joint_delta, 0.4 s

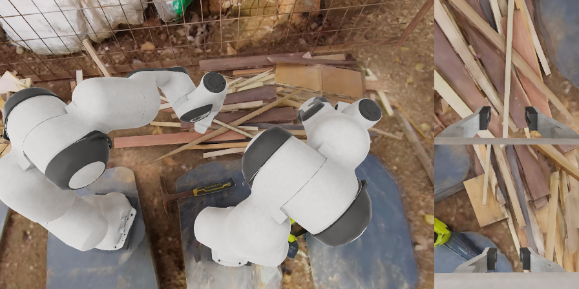R joints -11 12 -28 -140 11 150 -82, 372 -556 180, 0 -1 -100, 98 -17 0, 31. L joints -27 21 -13 -126 17 143 97, 423 -93 156, 2 11 -99, -97 24 0, 45. Camera 80 -170 1098, 22 3 -97, 12 -99 0

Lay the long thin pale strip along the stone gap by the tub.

R500500500500500500500501 L503538485525484504529499
